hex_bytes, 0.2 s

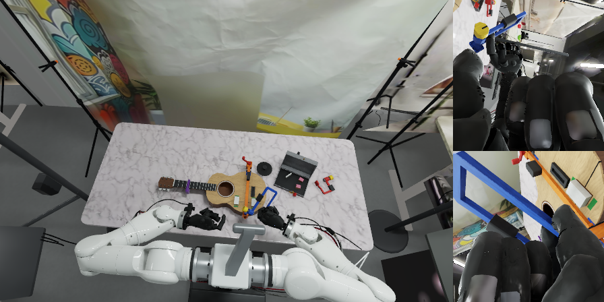R 196 1244 373, -24 84 49, 85 43 -31, 6, tips 28 -146 201, 33 -143 182, 12 -122 113, 25 -126 115, 25 -115 98. L -30 1152 321, 67 59 45, 74 -58 -33, 35, tips -19 146 192, -7 180 197, -9 130 109, -4 126 98, 9 126 85. Camera 1416, 0 87 50, 100 0 0

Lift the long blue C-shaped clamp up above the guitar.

7FA7367B587E85764EFFF8008008008008008008008008008008008008008008008358BC8217718339879BC800800800800800800800800800800800800800800800
